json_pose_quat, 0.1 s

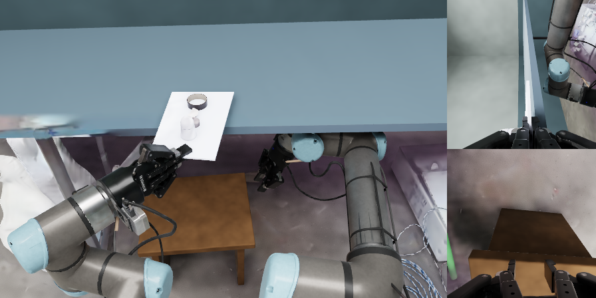R 588 -257 344, 4 46 -89, -99 10 0, 40. L 402 -17 734, 43 -90 0, 0 0 -100, 5. Camera -109 38 1233, 69 -18 -70, -28 -96 -3
{"right": {"position": [0.588, -0.257, 0.344], "rotation": [0.174, -0.650, 0.722, 0.159], "gripper": 0.040}, "left": {"position": [0.402, -0.017, 0.734], "rotation": [0.158, -0.155, 0.690, -0.689], "gripper": 0.005}}

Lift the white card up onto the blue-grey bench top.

{"right": {"position": [0.589, -0.257, 0.344], "gripper": 0.039}, "left": {"position": [0.425, -0.024, 0.733], "rotation": [0.172, -0.169, 0.687, -0.686], "gripper": 0.000}}
